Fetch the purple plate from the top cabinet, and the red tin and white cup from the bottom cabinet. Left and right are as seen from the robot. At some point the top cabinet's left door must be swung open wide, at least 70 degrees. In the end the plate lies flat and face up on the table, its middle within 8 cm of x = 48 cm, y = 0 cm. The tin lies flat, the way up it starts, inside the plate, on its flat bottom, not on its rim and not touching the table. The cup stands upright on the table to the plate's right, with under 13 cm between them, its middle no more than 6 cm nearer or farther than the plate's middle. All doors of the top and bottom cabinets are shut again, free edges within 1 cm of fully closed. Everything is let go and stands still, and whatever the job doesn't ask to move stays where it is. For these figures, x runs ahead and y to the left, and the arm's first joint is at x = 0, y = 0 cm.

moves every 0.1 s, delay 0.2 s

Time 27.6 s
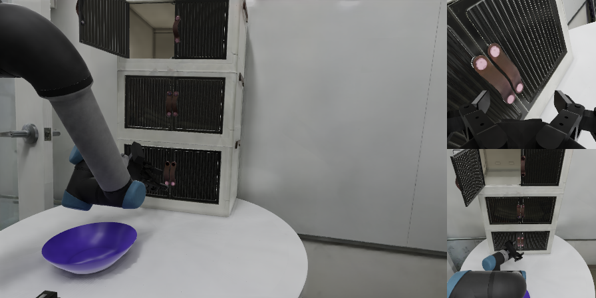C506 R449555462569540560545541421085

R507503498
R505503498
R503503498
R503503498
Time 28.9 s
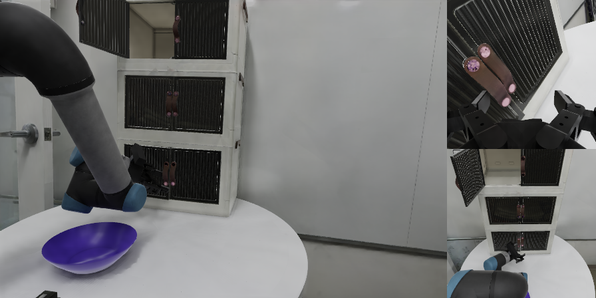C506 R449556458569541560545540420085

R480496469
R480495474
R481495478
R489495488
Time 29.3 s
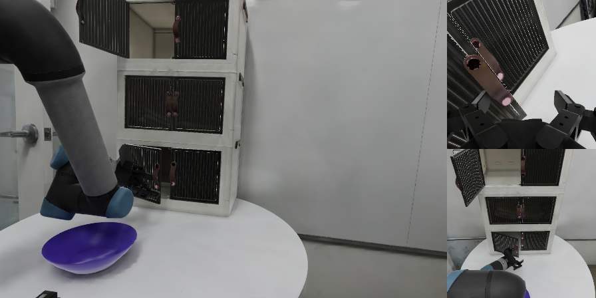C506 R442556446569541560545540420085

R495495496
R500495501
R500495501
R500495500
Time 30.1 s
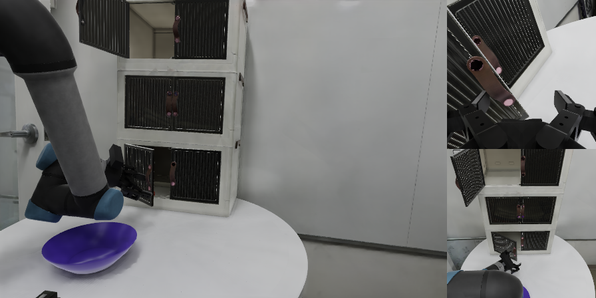C506 R440556443569541560545540420085

R499496503499494498500
R498495506498488496500
R496493512495478493500
R495492515493473492500
R494490517492468490500
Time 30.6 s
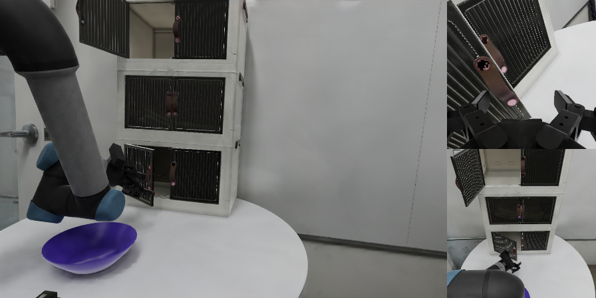C506 R439554445562540567557536426085

R493490517492467490500
R493490517492467490500
R493490516492467490500
R493490516492467490500
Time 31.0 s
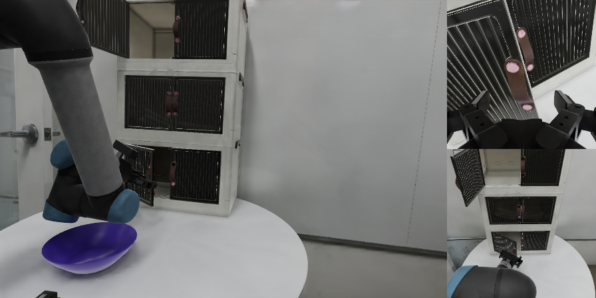C506 R436551452535541584586521453085

R493491515492467489500
R494491514492470490500
R495491512493473492500
R492492504496484495500
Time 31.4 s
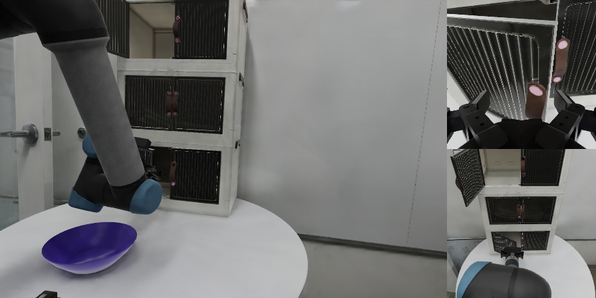C506 R433548457505548588599505491085

R489494495498492497500
R475494478499504499500
R464493467498509499500
R448494463499515500500
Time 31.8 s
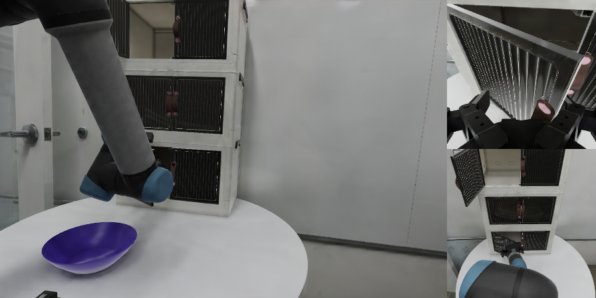C506 R429546456496552585600501504085

R442496468499516500500
R434498478499518500500
R432498485498518500500
R431498498498518501500
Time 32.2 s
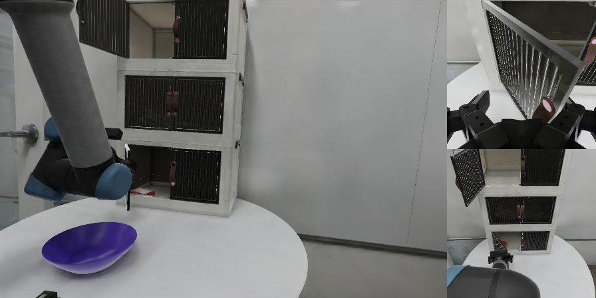C506 R409544444514553583599500484085

R431498505498517501500
R444498511499514501500
R456501509499511500500
R477502491499507500500
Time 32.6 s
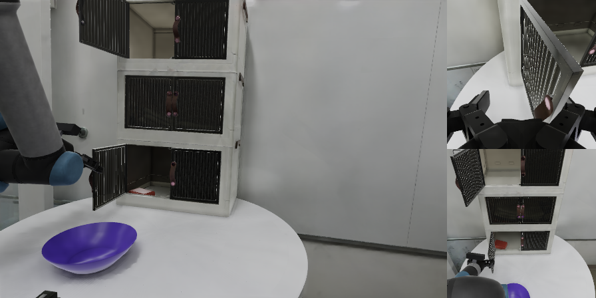C506 R385543444532555577593500462085

R487503472499504500500
R500502457499503500500
R504500454500503500500
R524498464500503500500
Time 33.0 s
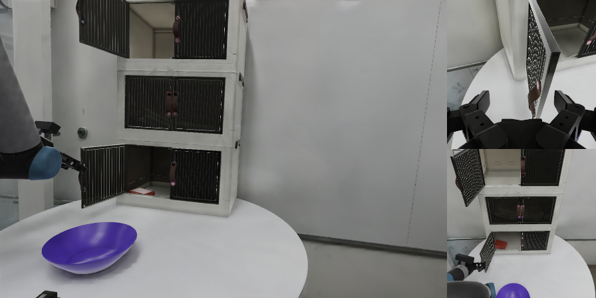C506 R380543437537556574589500455085

R540498476501503500500
R561497488501504500500
R571498490501505500500
R574498507501508499500
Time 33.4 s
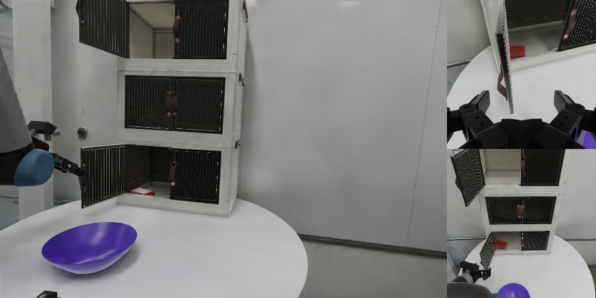C506 R393543426541555573587500451085

R570500522501510499500
R563501541502512498500
R560504547501513499500
R557505553501513499500
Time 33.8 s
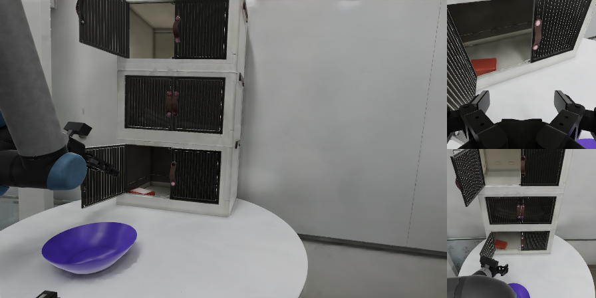C506 R419541433550553568581500441085

R558506553501513499500
R556507551501512499500
R554508548501511499500
R548510540500507499500
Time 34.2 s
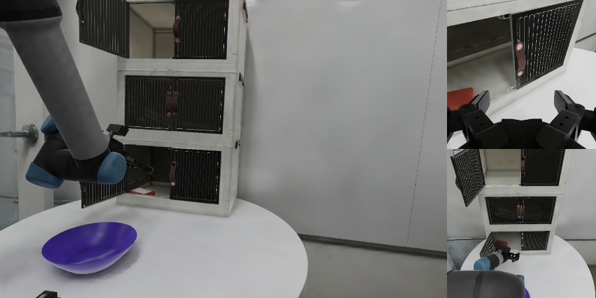C506 R440542452562550561570500428085

R543511534499503500500
R538512528
R537511527
R527510516
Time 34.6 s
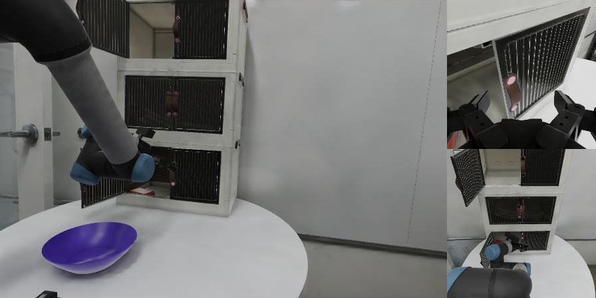C506 R456543466565550557565501424085

R518508506
R505504481499496500500
R500501463499492500500
R502500441499486501500
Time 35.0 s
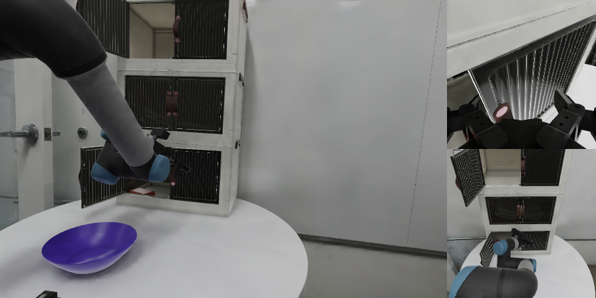C506 R464544469565550557566500425085

R508498433499483501500
R521498430499481501500
R530497434499481501500
R544499442499482501500
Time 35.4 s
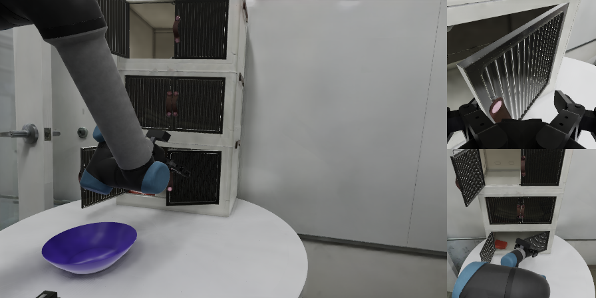C506 R466544446552551568580500439085

R551499448499482500500
R561499460499482500500
R566499467498481500500
R567499480498482501500
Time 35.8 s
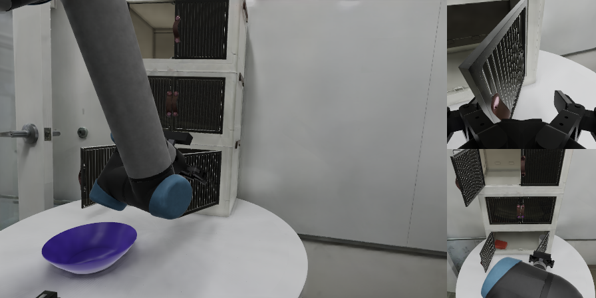C506 R484544426534553578591500459085

R565499488499484500500
R546499492500489500500
R529501489500493500500
R507502474
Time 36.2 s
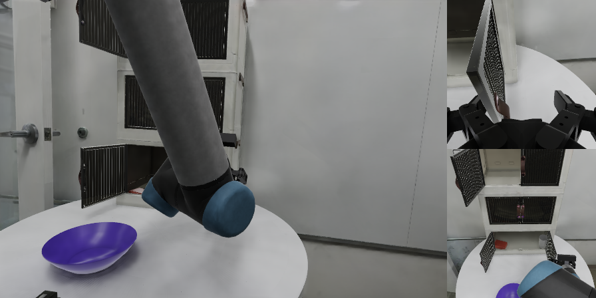C506 R507543420518554582598500479085

R498499462
R480499467500501500500
R470499482
R450501500500502500500
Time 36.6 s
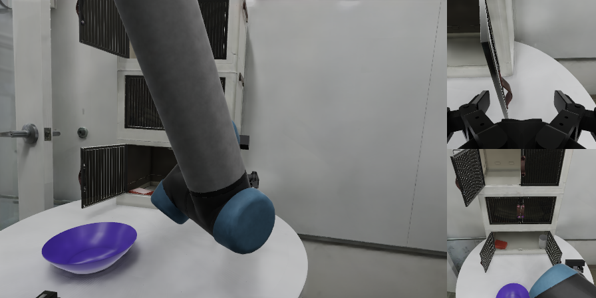C506 R507543409516554582598500481085

R436501509500502500500
R427503522500503500500
R429504529500503500500
R440509545500503500500
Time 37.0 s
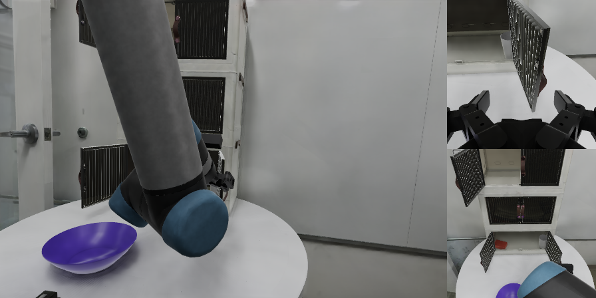C506 R486544411519554582597500478085

R450514556500504500500
R458518565500504500500
R460519566500505501500
R461519567499504501500
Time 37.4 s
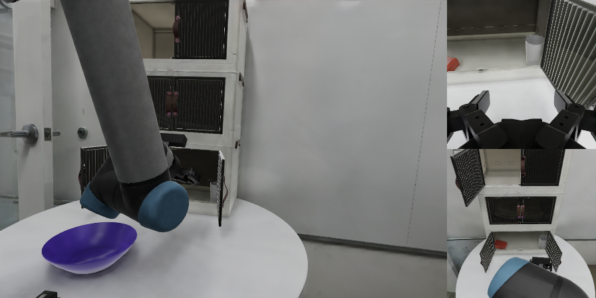C506 R467547430524554581596500472085

R461519567499504501500
R462519565499504500500
R463520563499504501500
R471517549499503501500
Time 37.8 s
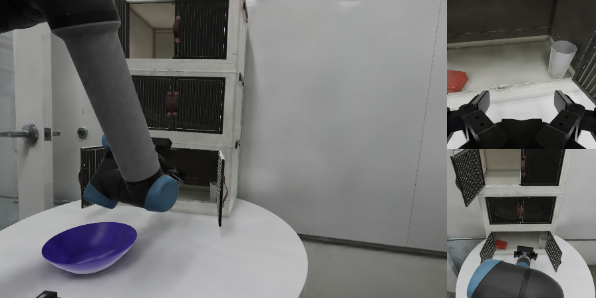C506 R453552455528554579594500467085

R478514535499502501500
R489510516
R494508506
R498506499
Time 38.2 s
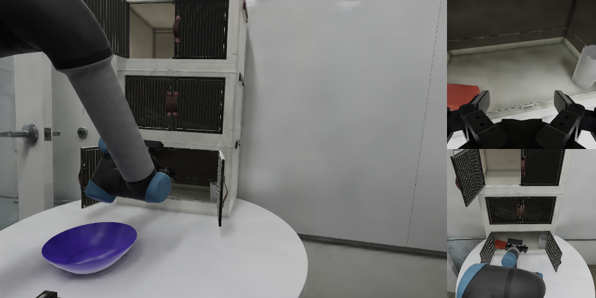C506 R445555470531554578593500463085

R498506499
R498506499
R498504500
R499503500
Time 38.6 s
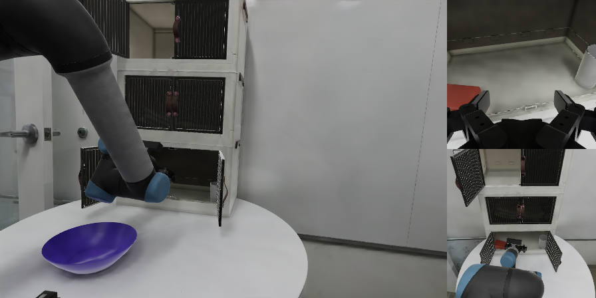C506 R445556470530555578593500463085

hold
hold
hold
hold
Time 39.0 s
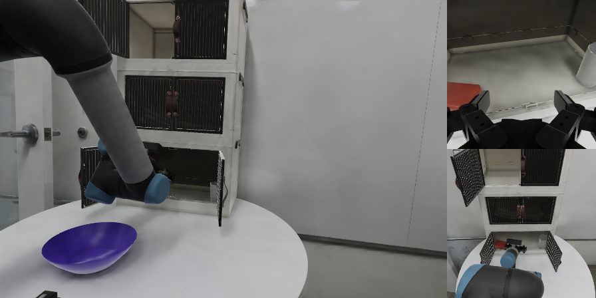C506 R445557470530555578593500464085

R494505508501497499500
R489511516501493498500
R478522532501486496500
R471529542501482494500
R466527552500476493500
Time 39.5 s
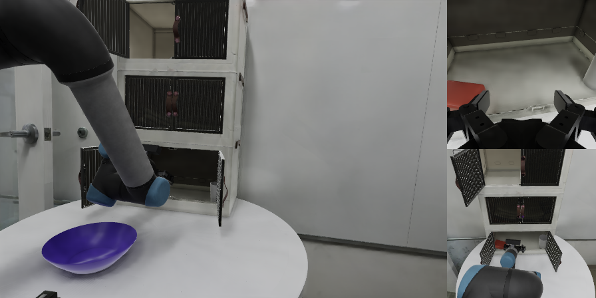C506 R441560475525554581596499471085

R467521554498473494500
R473512549496474495500
R479509541496477496500
R489509524498486497500
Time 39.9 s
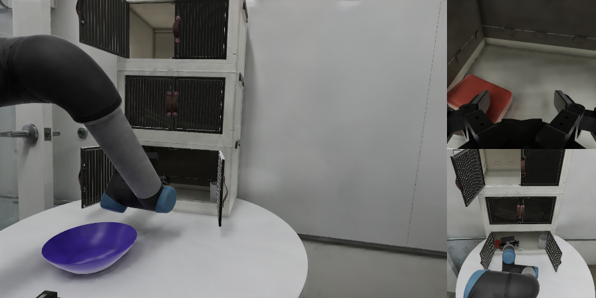C506 R429569494502554584600491503085

R495511513499492498500
R500512503
R501510502
R502506500
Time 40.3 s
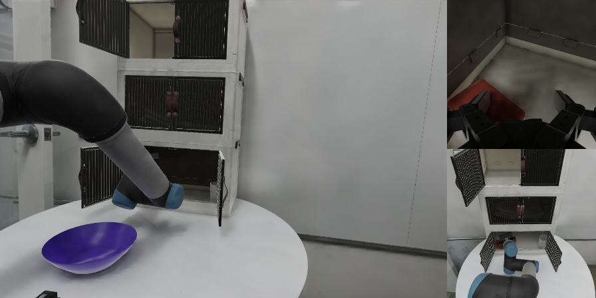C506 R426572501492556583598488517085

R502503500
R502502499
R502502499
R501502499
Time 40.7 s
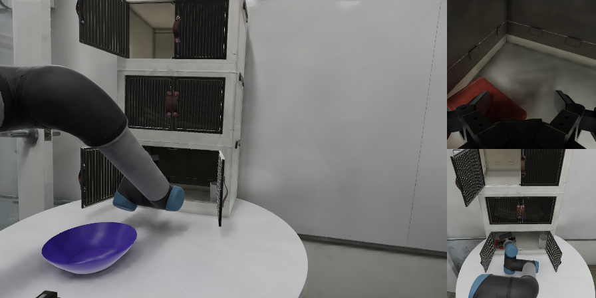C506 R426573501492555583598488517085

R501502499
R502502499
R501502499
R506503500500501500500
R511504500500502500500
R519504501500504500500
R524503501499505500500
R527503502499505500500
R527502502499505500500
R527502503500505501500
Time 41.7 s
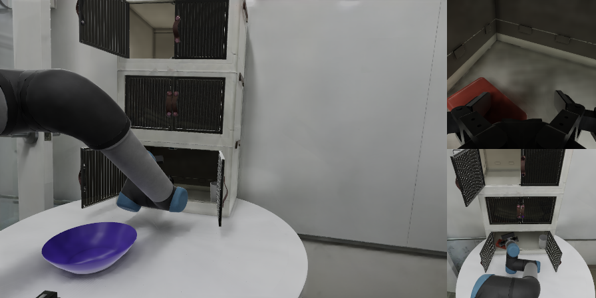C506 R433573502496556583598488512085

R527502502500506501500
R525502502500505500500
R524502502499505500500
R516502501499503500500
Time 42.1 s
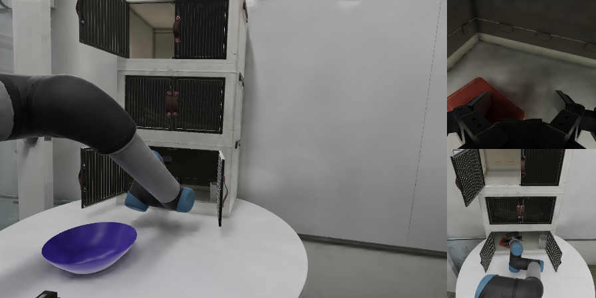C506 R441573503501555583599488506085

R508502500
R503496499
R503490499
R500488495501501501500
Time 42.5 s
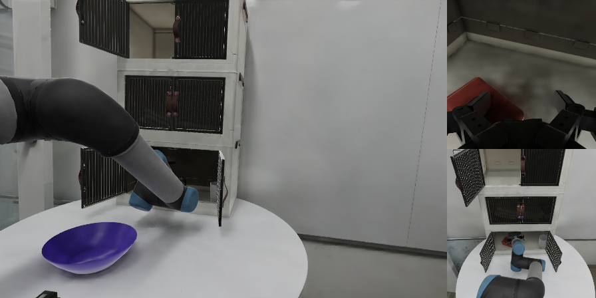C506 R445573504503556583599488504085

R496487493502501501500
R488490482505503503500
R482492475507504505500
R478488468506506506500
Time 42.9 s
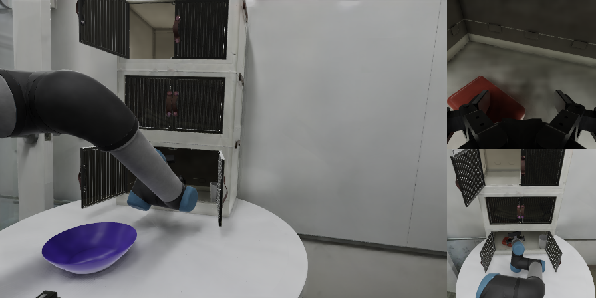C506 R443572500503555584599490503085

R479481469504506506500
R482477472502506505500
R485477476502506504500
R491483487502504502500
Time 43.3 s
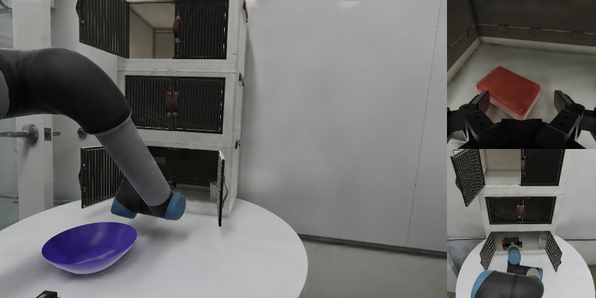C506 R436570488505551586600498495085

R495487496
R499491502
R499493502
R499493502
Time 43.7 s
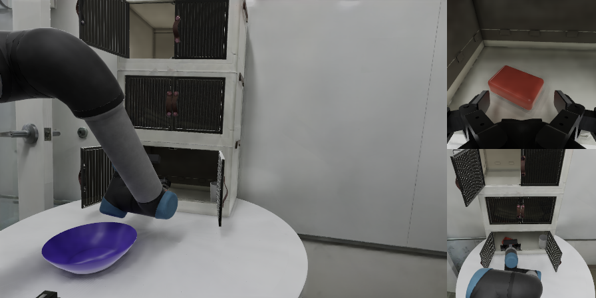C506 R434567484507550586600500491085

R499495501
R500496501
R500497501
hold
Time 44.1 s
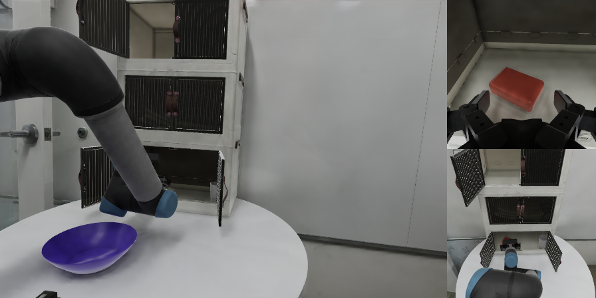C506 R434566485507550586600500491085

hold
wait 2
R494502503499494500460
R489504506499489500460
R483507509498484500460
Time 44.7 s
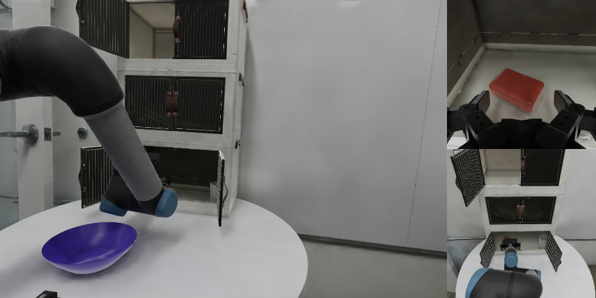C506 R433566485506550586600500493084

R483510510498482500460
R483513512499482500460
R485513513500482500460
R486515514499484500470
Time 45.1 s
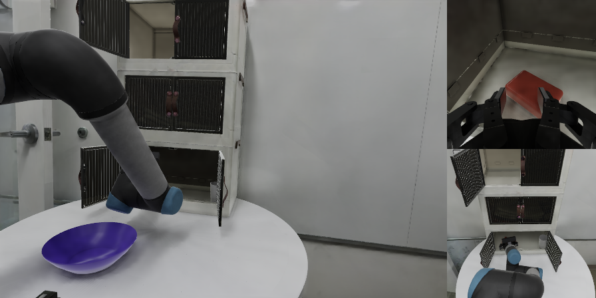C506 R426566489487551585599500515030

R487515514498485500484
R490520510495490499500
R492523505492495498500
R494525502490498497500
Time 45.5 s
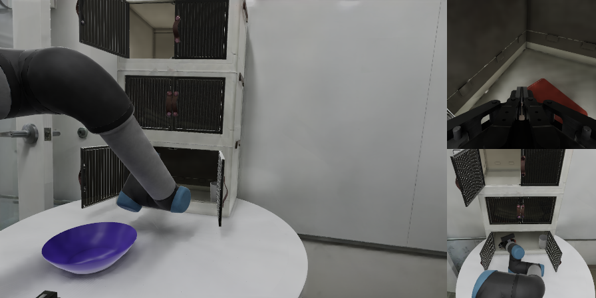C506 R420569495472552581594500533001

R493523501490499497500
R496517500494499498499
R498511499
R502506505
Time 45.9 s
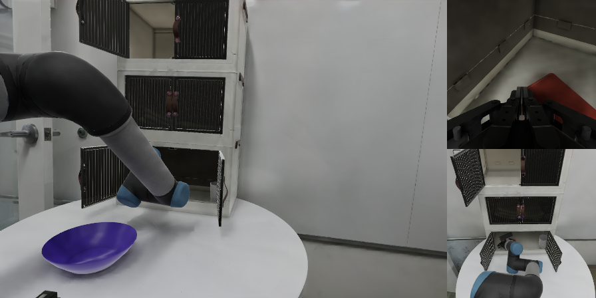C506 R418575496472562574594500535001

R505507510
R509507517
R511508521
R515508523
